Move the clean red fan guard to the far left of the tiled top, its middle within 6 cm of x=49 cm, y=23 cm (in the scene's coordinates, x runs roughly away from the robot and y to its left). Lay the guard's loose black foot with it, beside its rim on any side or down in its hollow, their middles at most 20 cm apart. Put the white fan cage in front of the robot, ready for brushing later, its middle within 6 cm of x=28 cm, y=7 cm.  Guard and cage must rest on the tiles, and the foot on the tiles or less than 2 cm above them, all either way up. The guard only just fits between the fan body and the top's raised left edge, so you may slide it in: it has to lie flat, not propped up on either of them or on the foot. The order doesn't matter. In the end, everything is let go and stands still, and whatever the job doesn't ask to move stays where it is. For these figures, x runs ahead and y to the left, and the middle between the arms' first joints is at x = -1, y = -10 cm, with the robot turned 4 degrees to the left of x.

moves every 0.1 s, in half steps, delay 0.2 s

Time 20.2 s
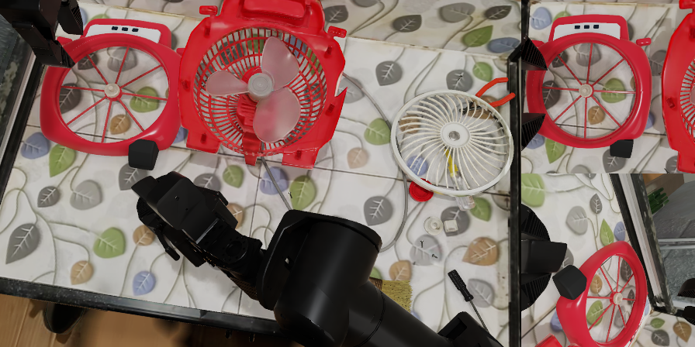C572 R460681300435557550562500579033e567657228 L433659347500600500490500400046e393576275

R429506516500486500490
R429508516500486500490
R435508514500488498490e466474552
R459506509500492498490e483476540
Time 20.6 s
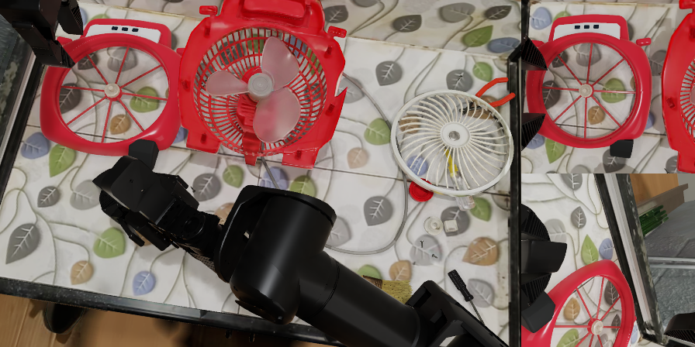C572 R446682303430557544553501584033e559655237 L433659347500600500490500400046e393576275

R473516511
R475526507500498500490
R474526501
R488514501e498490516
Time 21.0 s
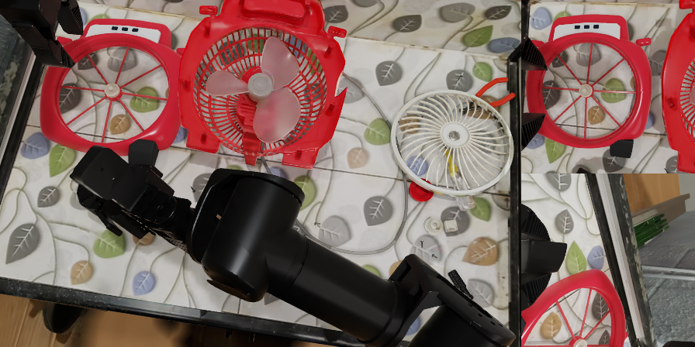C572 R437684305429557541550500587033e554651244 L433659347500600500490500400046e393576275

R492512499e504488518
R496516504
R498520500
R496516500
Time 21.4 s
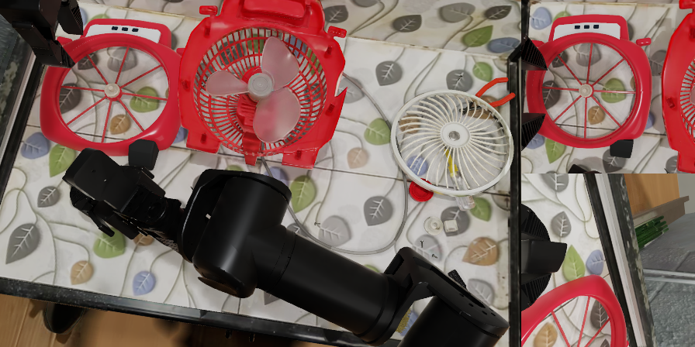C572 R434687305428557540549500587033e553650246 L433659347500600500490500400046e393576275

R494514499
R494514497e501492510
R494512497e504490514
R500510502
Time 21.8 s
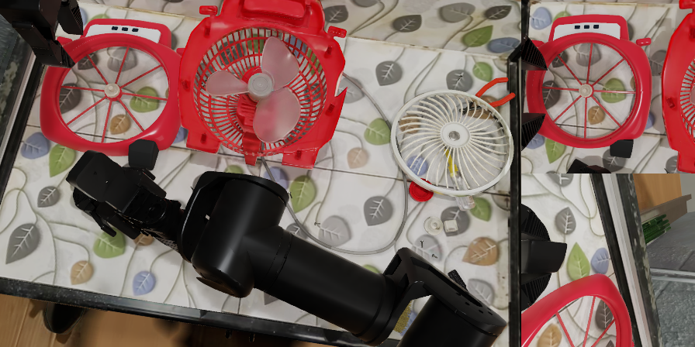C572 R434690306428557540549500587033e552650246 L433659347500600500490500400046e393576275

R502506502
hold
hold
hold
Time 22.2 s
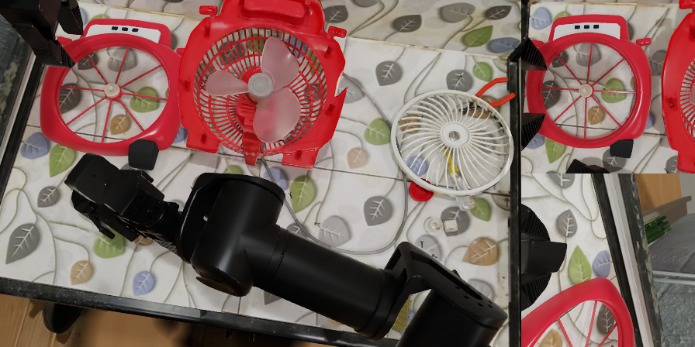C572 R433692306428557540549500587033e553649247 L433659347500600500490500400046e393576275

R500500500500498500516
R500498500500498500516
R506474497500500500514
R511452493500500500506
R512432497e518484520
R512432499e517480522
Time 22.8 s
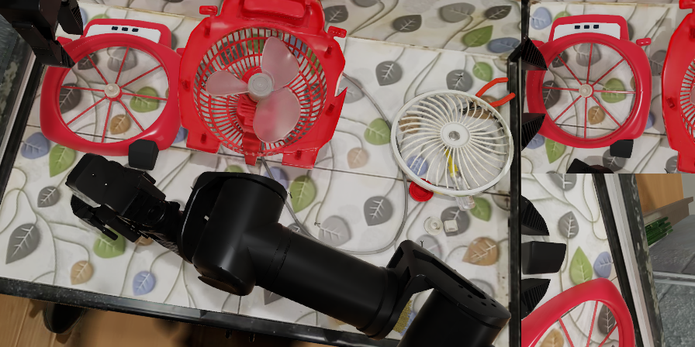C572 R434689305429558539548501588046e554648248 L433659347500600500490500400046e393576275

R508458501
R502484502
hold
hold
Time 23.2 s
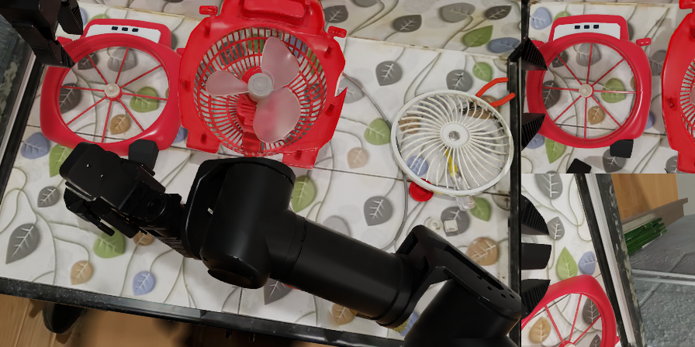C572 R436679304428557540548500588047e556646251 L433659347500600500490500400046e393576275

hold
R529498493498504496462
R559496485493508495462
R569492486493510495470
R569492486493510495488
